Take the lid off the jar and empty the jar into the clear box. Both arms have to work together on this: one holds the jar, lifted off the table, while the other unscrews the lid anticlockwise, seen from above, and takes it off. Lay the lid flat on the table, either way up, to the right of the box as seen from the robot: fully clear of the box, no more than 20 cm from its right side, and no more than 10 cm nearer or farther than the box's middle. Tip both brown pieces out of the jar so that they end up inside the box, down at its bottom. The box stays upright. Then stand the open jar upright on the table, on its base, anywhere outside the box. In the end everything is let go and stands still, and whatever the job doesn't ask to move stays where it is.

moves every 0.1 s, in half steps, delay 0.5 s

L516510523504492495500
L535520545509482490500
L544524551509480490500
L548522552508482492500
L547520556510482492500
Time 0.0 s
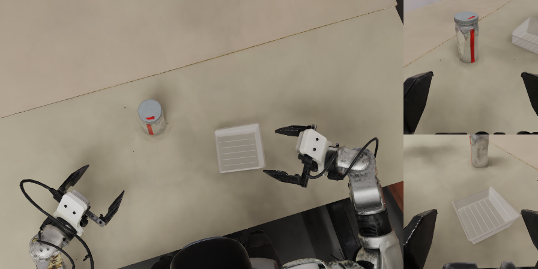C576 R526775309412542524529506595082e573762254 L445777296555528579581508441083e434773217

L545520554511482491500
L530518533505488495500
L526512528505492497500
L526508526505492497500
L529508529505492495500
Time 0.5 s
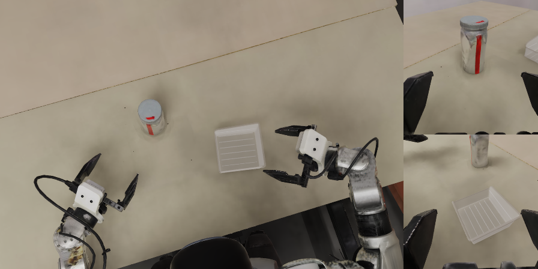C576 R526775309412542524529506595082e573762254 L452781306545519587588504453083e440779221

L525508523505494497500
L522504518505496497500
L521502516
L521500514504498499500
L521500516504498499500
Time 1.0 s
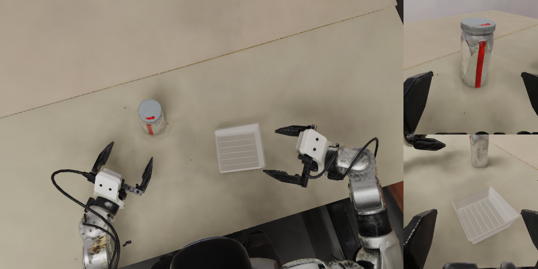C576 R526775309412542524529506595082e573762254 L458785314536513592593500464083e448784226

L523500515505498497500
L520498512
L517496507
L513494506
L514492504
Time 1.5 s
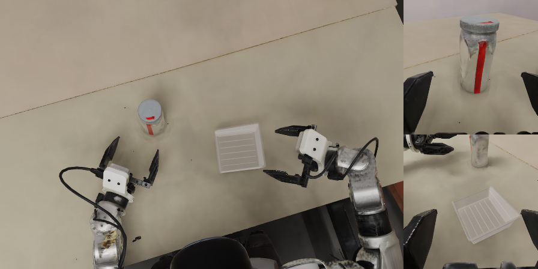C576 R527775309412542524529506595082e573762254 L460787317532511594595499468083e451785228

L514492504
L514492504
L510492503
L506494502
L504496499
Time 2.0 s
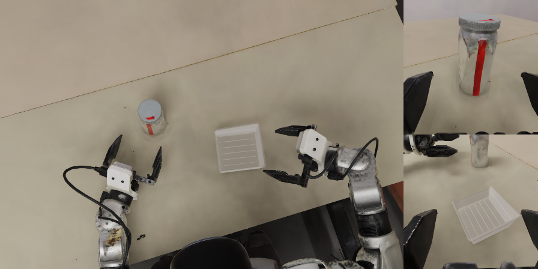C576 R527775309412542524529506595082e573762254 L461788318530511595595498470083e452786229

L502496501
hold
hold
hold
hold
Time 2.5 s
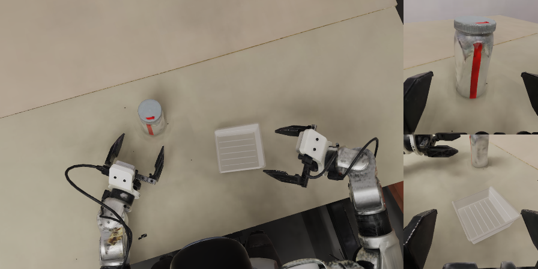C576 R527775309412542524529506595082e573762254 L462788318532510594595499468083e452786230

L508516525
L514528547
L516540556
L507536535
L507526529
L509516529
L510512532
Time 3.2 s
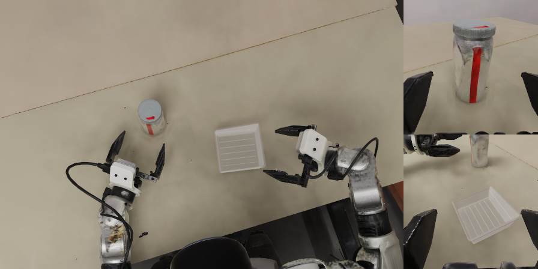C576 R527775309412542524529506595082e573762254 L464787321532508594595499468083e453786232

L509512527
L506512522
L505510518
L506508516
L506506516
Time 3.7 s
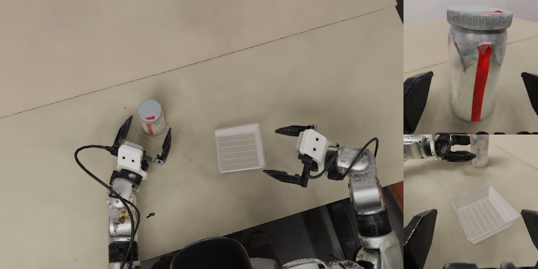C576 R527775309412542524529506595082e573762254 L466792330532509594595499468083e455785241

L506504516
L505504514
L502502509502500501460
L501502504502498501460
L499500502502498501460
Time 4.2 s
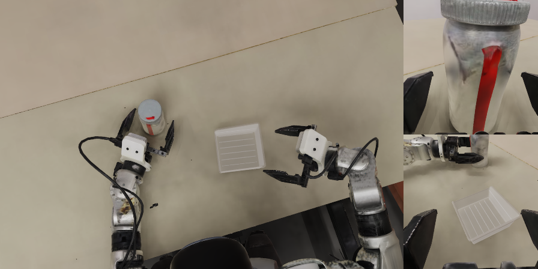C576 R526775309412542524529506595082e573762254 L468794335532509594595499468083e456783246

L499498502500500500460
L499498502500500500460
L499498502500500500460
hold
hold
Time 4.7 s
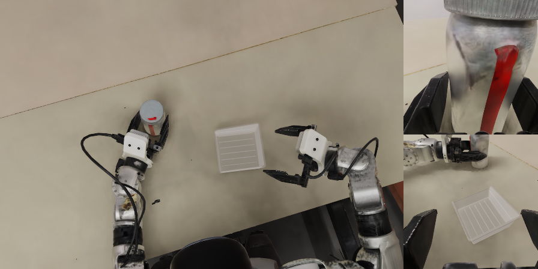C576 R526775309412542524529506595082e573762254 L468795336531509594595499469051e457782248

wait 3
R474488495500504500500 L509474488500504500490
R450476493502508499500 L521450475500508500490
R431464485502508499500 L532428465502510501490
R429462485502508499500 L548444455501512498490
R430466483500508500500 L555466443501512498490
R436470484500508500500 L556482439501512498490
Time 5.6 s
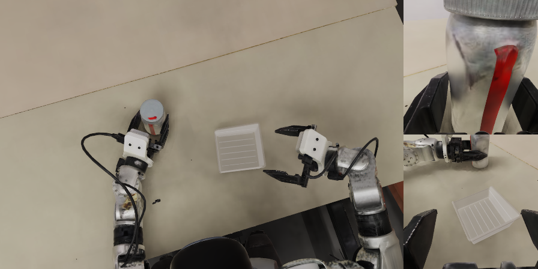C576 R526775310413542525530506595082e573762254 L468794336531510594595499469050e457783248

R452484485 L544484454502508499490
R461492485497504497500 L540488461502506501490
R466492489497506497500 L535494464502506501490
R466490489 L532496465
R472496490497502497500 L527496470500506500490
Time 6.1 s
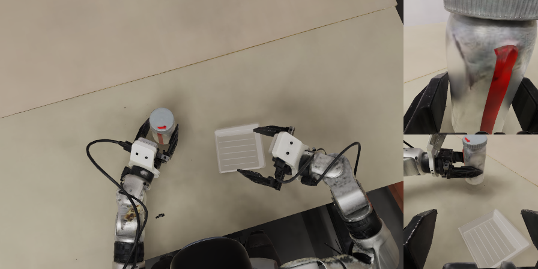C576 R513766308415542532537502593082e572763259 L475785328538510592593499462050e457785240

R477498492 L521498475
R481498493498502499500 L518500478
R483498493e501488511 L515502481
R483498493e504484509 L515500481
R483496495 L517500482501504498490
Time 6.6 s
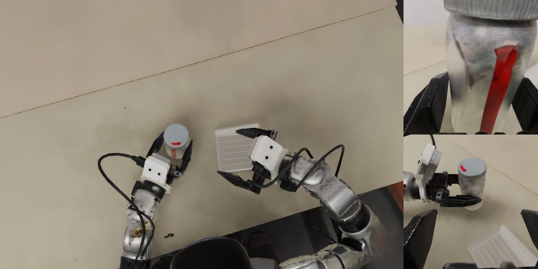C576 R504762306417542537541501591082e567764266 L483783319542509590591500458050e458787233

R482494497498500501500 L517500482
R488496499 L512500487
R492502498 L507498489
R496504499 L506500493
Re504494499 L504502495
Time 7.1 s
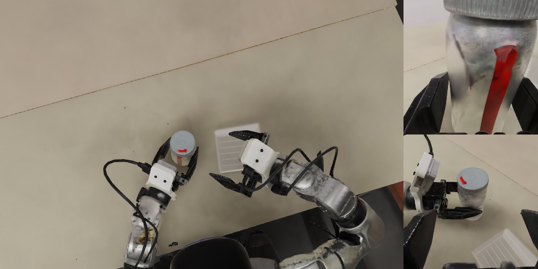C576 R501761305418543538542500591082e566763269 L485783316543510590590500457050e458787230

Re504494499 L504502495
L504502495
L503500497
L503498497
hold
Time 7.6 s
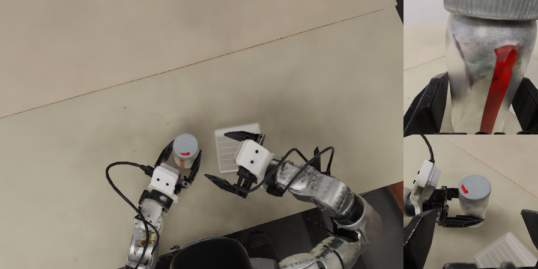C576 R499761305418543538542499591082e565762271 L487783315544509589590500456050e459787229

hold
hold
hold
R476512510500496500500
R455524519500490500500
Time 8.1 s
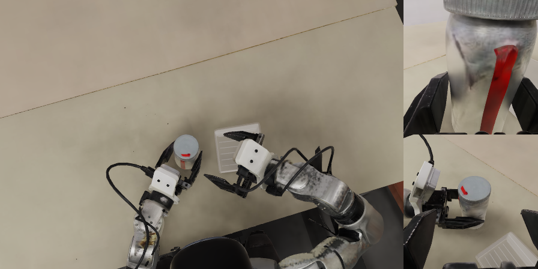C576 R499761305418543537542500591082e565762271 L487783314544509589590500456050e459787229

R446530525501488498500
R466528518501492496500
R472522513
R472518513
R470514512
R476514512
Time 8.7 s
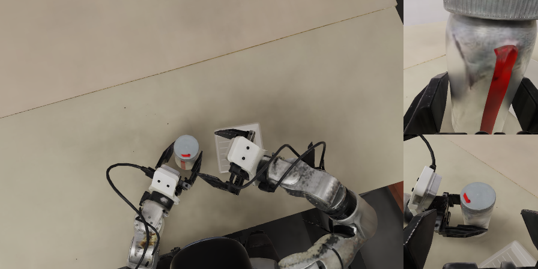C576 R492763307416543533537501593082e562763274 L487783314544509589590500456050e459787229

R481510509502498501500
R483506508
R483504508
R484502506
R484502506
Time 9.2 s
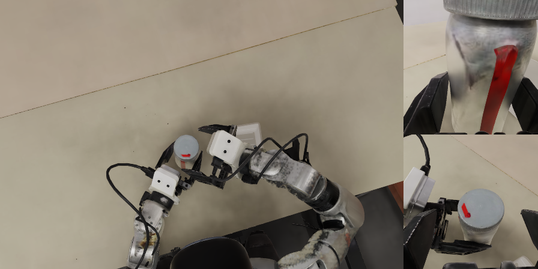C576 R487767309415544531535502594082e558764277 L487783314544509589590500456050e459787229

R488502505
R491498504502500501460
R496496501504500501460
R496494499504498501460
R498496499502498501460
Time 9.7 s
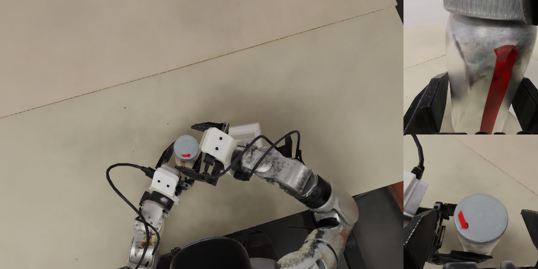C576 R483770310415544530534502594082e556765278 L487783314544509589590500456050e459787229

R498496499502498501460
R498496499502498501460
R498496499
hold
hold
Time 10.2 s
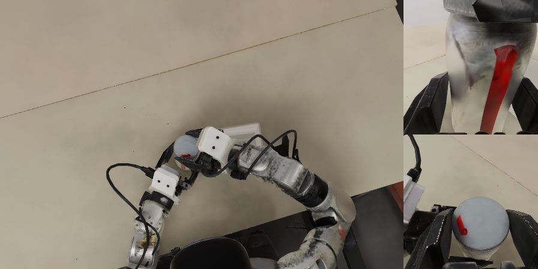C576 R482770311415544531535502594050e555766278 L487783314544509589590500456050e459787229

hold
hold
R499498498500484500490 L502502501500516500490
R499498496500466500490 L502502499500534500490
R499500496500454500490 L507502496498548499490
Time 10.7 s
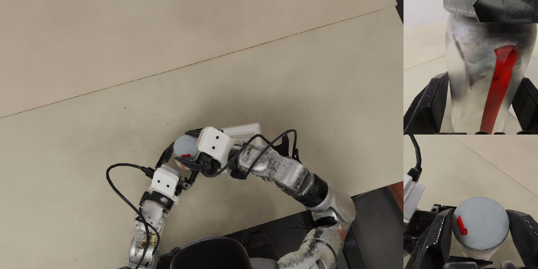C576 R482770311415544530534501594050e555765279 L487783314544509589590500456050e458787229

R499502496499452502490 L505504495496548499490
R499500496499452502490 L504502495497548497490
R499500496499452502490 L504502495497548497490
R500500494499450502490 L502502492499548498490
R500500494498450501490 L502502492499548498490
R498498493499450502490 L500500494499548498490
R499498496499452502490 L500500494497548497490
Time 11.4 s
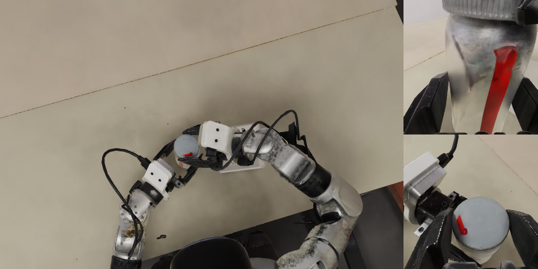C576 R482770311410544507509501600050e556760281 L488783314566509575575501434050e452785235

R499494496499468502490 L497500495499532498490
R501490498498486501490 L496498499499514496490
R501484498 L498494501
R499480502 L496490505
R499482502 L494490507
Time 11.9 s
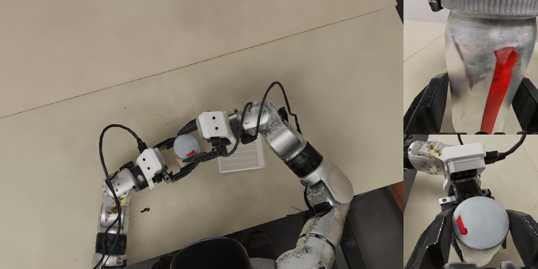C576 R482769310414543474471501596050e551757286 L490783312589509545546500411050e447781245

R499484502 L494490507
R499488502e506488502 L494490507
R499490502e506488502 L495492505
R499492502 L495496503
R499494502
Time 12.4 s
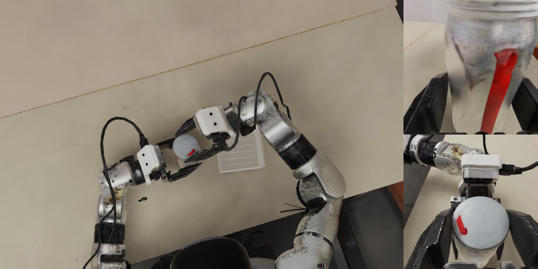C576 R482768309417544465462502592050e548755288 L490784311593509535536498407050e447779249

R501496502
R501496504
R499496502
hold
hold
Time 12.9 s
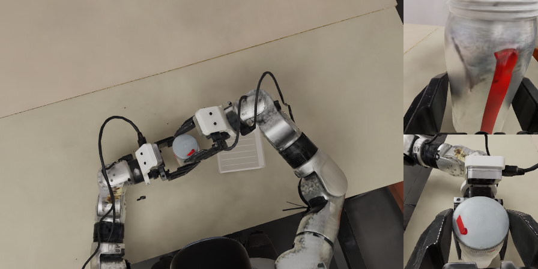C576 R482767309417543464461501592050e548753289 L490783312593508536536499407050e447778249

hold
hold
R529494508500506500490
R556488515500516500490
R576482519500520500490
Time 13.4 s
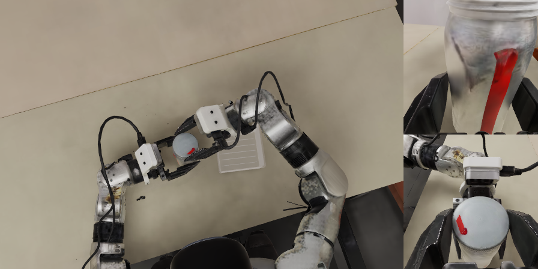C576 R482766309416542465462502593050e550753288 L489783312593508536536499407050e447778249

R551482510499514502490
R551494512501518502490 L504498507511498505490
R560510514499522502490 L509496513520498512490
R576516519501528502490 L512496518527496516490
R568522518503528505490 L514500518529496516490
R564532517503530503490 L516500517531496517490
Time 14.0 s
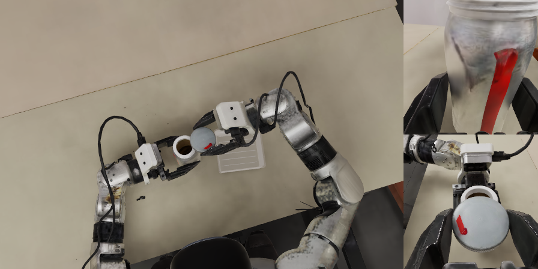C576 R492764312414544473471502596050e556752285 L489783312593508536536499407050e447778249

R559538518503530503490 L514498516529496516490
R561538519506532502490 L516498517531498517490
R563540519505532504490 L516498519531498517490
R561538519504530501490 L516498517529498516490
R563538521504532501490 L516498517530496519490
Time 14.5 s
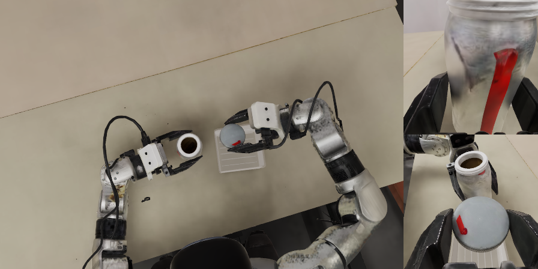C576 R506769315411544489489503599050e565752278 L491781315591509539538516409050e448778251

R567544520502534501490 L518498519534496520490
R557536518504528501490 L517500515529498516490
R555536517504528501490 L516498517531498517490
R562544517502530499490 L519496520536496518490
R549536511501522498490 L517498515527498514490
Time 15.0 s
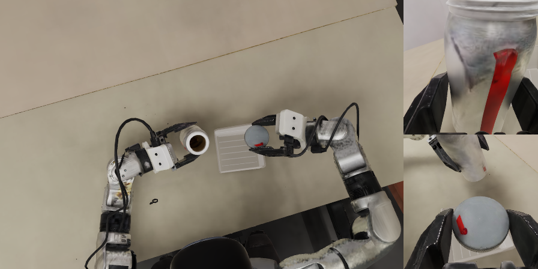C576 R519779318410543509512503599050e571755268 L493780319589510544537540416050e450777254

R545538510501520496490 L517500513529498516490
R545544508499522496490 L518496517533496517490
R548558507499526498490 L523494523542496522490
R544558506499524498490 L523496521541496524490
R531540502499516496490 L517500513529498516490
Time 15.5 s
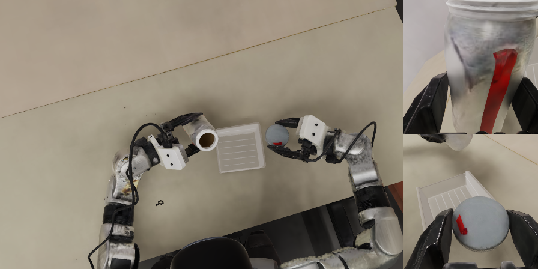C576 R530788321414542529532502595050e572758263 L496778323586510549533563430050e452774258

R525538499497514495490 L517500513529498516490
R522540496497512495490 L519496515531498517490
R518538495497510495490 L517498513525500515490
R517534492497508495490 L516500511525500513490
R513532491497506495490 L515498512525498513490
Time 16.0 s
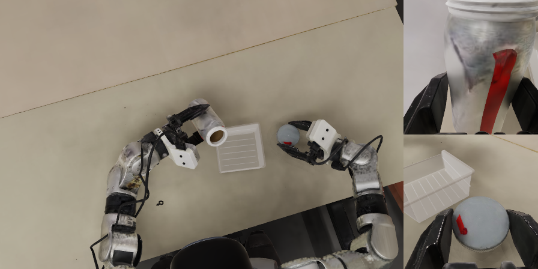C576 R538797324419541543548502588050e571762261 L500777328583507556525584452050e453771263

R511532491497506497490 L515498512527498514490
R509526490495504496490 L512500508516500509490
R509520490495502495490 L510500509516498511490
R507518489497502495490 L512498509518498509490
R507520489497502495490 L513494512522498512490
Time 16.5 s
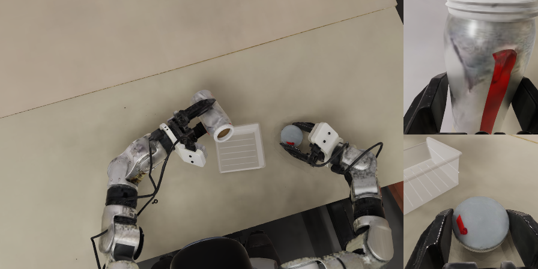C576 R540801325422541548553501585050e570765260 L502776332581505558517593469050e454767266

R507520489 L513494514522498510490
R507518489 L508500508514498508490
R507516489495500496490 L505504504507500504490
R505512491
R505512491
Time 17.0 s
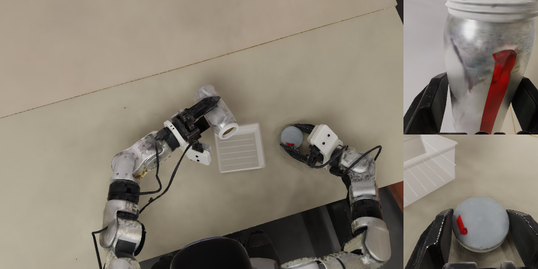C576 R540803325424541550555500583050e569766260 L504775334580502560509598485050e455765268

R505512491 L504498499
R505512491 L504496499
R504508493 L504498499
R504506495
hold
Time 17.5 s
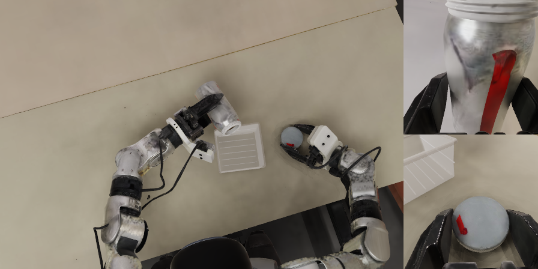C576 R540804325424542551556500583050e569766260 L505775335579501561506599491050e456763269

hold
hold
hold
R500500500500500500523 L500498500514500510490
R500500500500500500523 L501498502527500522490
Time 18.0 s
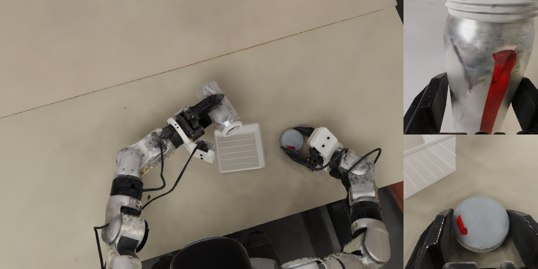C576 R541806323425543550556501583050e569766259 L505775335580500561506599491050e456763269

R500500500500502500520 L502500501536500528490
L503504497538498529490
L504500495540498530490
L504502493540498530490
R505470497500498500500 L504500493538500529490
R510440494 L505502491536500527490
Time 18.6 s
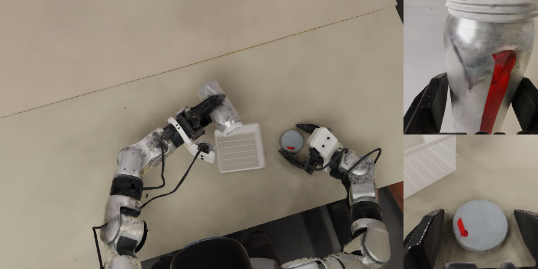C576 R541806323425543550556501583069e569766259 L506775335580500560499600501050e455763269

R507436498 L502502494526498519490
R502426501505492505500 L502494492526498518490
R509422496504486507500 L502486492530498521490
R510434494503488505500 L502488494524498517490
R512434493503486505500 L504488493524498517490
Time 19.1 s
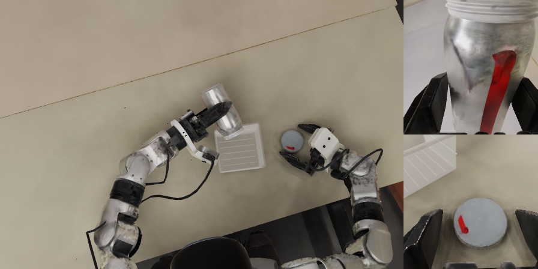C576 R542804322426545549555501583071e570765258 L507775334580501560478593529050e453765267

R513436491503484503500 L502490492522496517490
R517436492505484504500 L502490492524496519490
R513456497505492504500 L499492496517496513490
R510474503 L502490492522498517490
R505484505 L503488488530496521490
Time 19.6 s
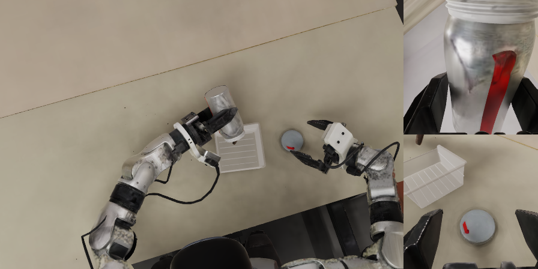C576 R545790320421545542548502587071e575756257 L509772331581500559465580549050e450766265

R503490505 L503492490522496517490
R503490505 L505492491523496515490
R503490505 L502494492523496515490
R503490505 L503494490526496518490
R503492505 L502494492524496517490e485488500
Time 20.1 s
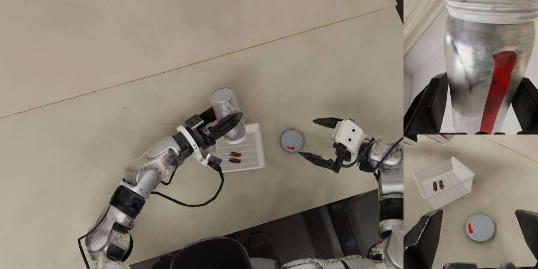C576 R547783319418544537542502591071e577752257 L510770329581500559456567560050e449766264

R501496502 L503494490524496517490e483484502
L502494492523496515490
L505494491518498509490
L498494499513496506490
L495494505508496502490e493490502
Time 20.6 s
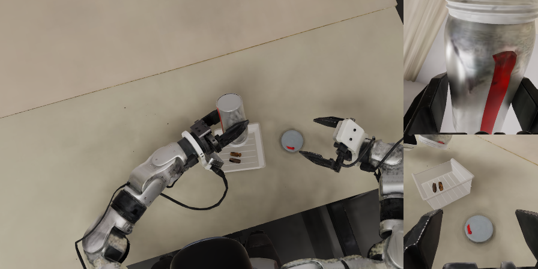C576 R547782319418543537542501591071e577752257 L513769326581500558449549570050e447766264

L492492506e495490503
L492496506
L492496508
L492494506
L495496505
